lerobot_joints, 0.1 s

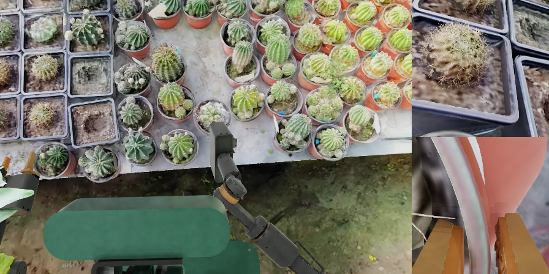R joints 144 -110 45 77 -29 -65 -43, 421 -85 116, 59 15 -79, -80 1 -60, 9. L joints -87 -98 105 -139 22 24 -23, 345 424 241, 92 -1 -38, 10 -95 28, 72. Camera 222 -56 1101, 19 -1 -98, -2 -100 0
{"right_j1.pos": 143.9, "right_j2.pos": -109.6, "right_j3.pos": 45.2, "right_j4.pos": 77.3, "right_j5.pos": -29.1, "right_j6.pos": -65.4, "right_j7.pos": -42.5, "right_grip.pos": 13, "left_j1.pos": -86.6, "left_j2.pos": -98.4, "left_j3.pos": 105.0, "left_j4.pos": -139.3, "left_j5.pos": 22.0, "left_j6.pos": 24.0, "left_j7.pos": -23.3, "left_grip.pos": 100}

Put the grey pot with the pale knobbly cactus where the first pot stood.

{"right_j1.pos": 143.7, "right_j2.pos": -109.3, "right_j3.pos": 45.0, "right_j4.pos": 77.7, "right_j5.pos": -29.3, "right_j6.pos": -64.6, "right_j7.pos": -42.5, "right_grip.pos": 0, "left_j1.pos": -86.6, "left_j2.pos": -98.4, "left_j3.pos": 105.0, "left_j4.pos": -139.3, "left_j5.pos": 22.0, "left_j6.pos": 24.0, "left_j7.pos": -23.3, "left_grip.pos": 100}
